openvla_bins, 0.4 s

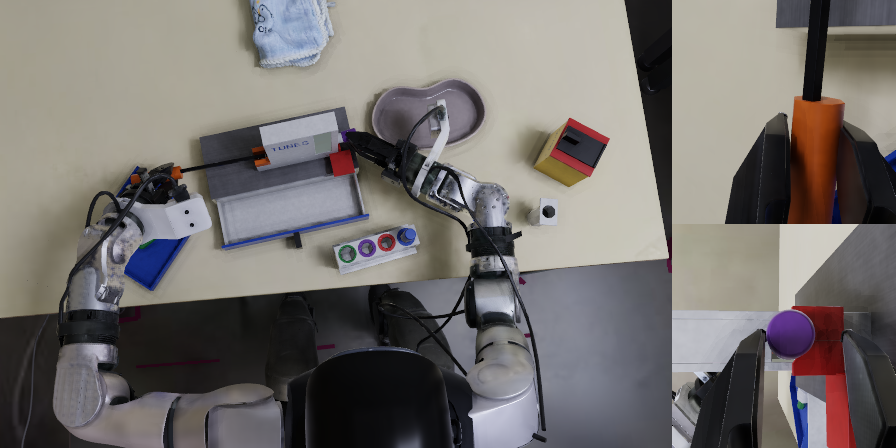R 26 -121 873, -87 -45 17, 12 14 98, 28. L -241 -71 868, 24 -61 76, 14 79 59, 18. Camera 921, 0 -15 -99

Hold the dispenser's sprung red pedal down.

126 127 128 128 128 128 90 130 127 128 130 127 130 0
